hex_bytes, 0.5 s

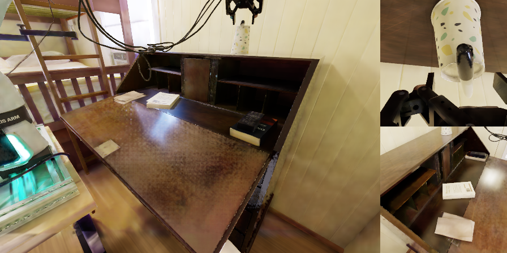R 234 -85 809, 28 79 54, -88 -1 47, 73. Camera 294, 0 47 88, 100 -1 0

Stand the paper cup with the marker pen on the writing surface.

84780185D7FF80F81039F
